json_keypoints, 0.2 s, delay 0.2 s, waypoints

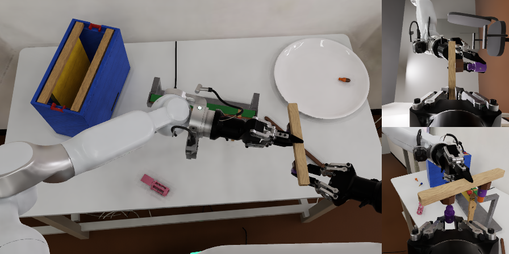R 348 -222 278, 45 74 -50, 86 -52 0, 19. L 396 -213 338, -25 -97 0, -1 0 -100, 14. Camera 108 26 1081, 40 -1 -91, -2 -100 0
{"right": {"points": [294.5, -310.5, 337.7, 331.4, -211.5, 277.6, 365.1, -231.7, 277.8]}, "left": {"points": [425.7, -96.6, 337.9, 395.6, -212.8, 321.4, 396.0, -212.8, 355.3]}}

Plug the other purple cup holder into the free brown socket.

{"right": {"points": [293.2, -308.2, 341.1, 337.9, -213.9, 281.0, 355.0, -224.2, 281.0]}, "left": {"points": [425.5, -97.2, 338.7, 395.4, -213.4, 328.9, 395.6, -213.4, 348.9]}}
